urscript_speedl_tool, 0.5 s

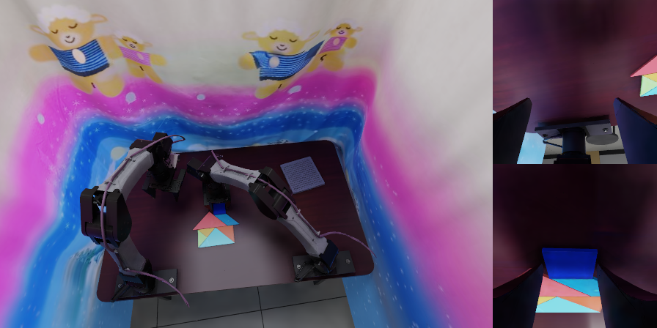R -132 987 411, 0 100 -1, 99 0 12, 55. L -319 886 416, -1 100 -2, 99 0 -15, 85. Camera 1000, -2 85 53, 100 2 0

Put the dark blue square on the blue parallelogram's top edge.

speedl(in_tool([0.006, 0.076, -0.129, -0.04, -0.04, -0.09]), a=5) # right
rq_move(5) # right
speedl(in_tool([0.000, 0.000, 0.000, 0.00, 0.00, 0.00]), a=5) # left
rq_move(6) # left
